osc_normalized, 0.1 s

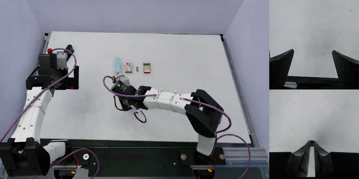R 240 46 63, 47 29 -83, 47 -88 -4, 10. L 294 315 175, 64 1 -77, 1 -100 0, 94. Camera -175 12 948, 49 -1 -87, 0 -100 1

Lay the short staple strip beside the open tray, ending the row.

[0.076, -0.049, 0.002, -0.004, 0.001, -0.035, 0.92, 0.000, 0.000, 0.000, 0.000, 0.000, 0.000, -0.99]
